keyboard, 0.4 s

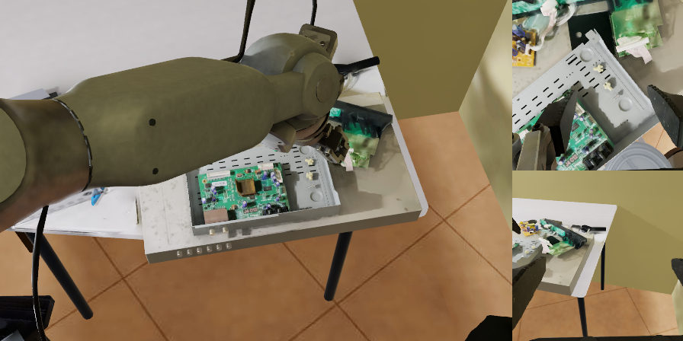R 376 660 363, -37 27 89, 92 0 38, 100. L 79 752 507, 15 93 33, 90 0 -43, 59. Camera 887, 0 85 53, 100 0 0

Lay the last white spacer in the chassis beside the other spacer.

esc
